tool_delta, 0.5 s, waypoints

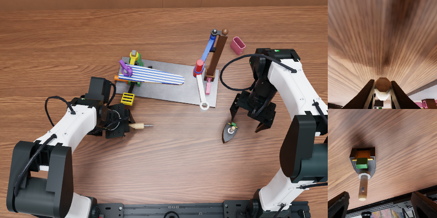R 253 816 237, -13 92 -37, 88 -7 -47, 74. L -103 875 243, 48 87 6, -4 -4 100, 16. Camera 912, 0 95 33, 100 0 0

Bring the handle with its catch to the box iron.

R520478506507489497501 L500489510504498499484
